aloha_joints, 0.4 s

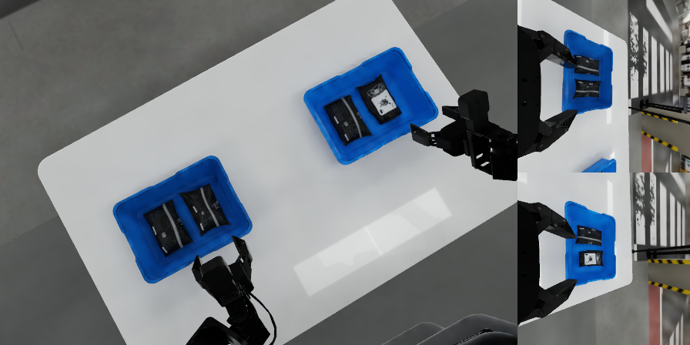R joints 32 -64 -20 -123 -88 44 -33, 416 -392 190, 64 0 -77, -1 -100 -1, 88. L joints 12 53 -16 -137 79 36 60, 391 213 193, 69 0 -72, 0 -100 0, 88. Camera 365 109 1167, 13 -7 -99, -48 -87 0
[0.211, 0.929, -0.282, -2.391, 1.380, 0.630, 1.052, 0.88, 0.556, -1.113, -0.346, -2.148, -1.543, 0.762, -0.580, 0.88]

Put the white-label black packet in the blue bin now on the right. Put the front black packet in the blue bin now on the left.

[0.271, 0.949, -0.264, -2.431, 1.361, 0.608, 1.046, 0.88, 0.656, -1.086, -0.432, -2.190, -1.518, 0.754, -0.563, 0.88]
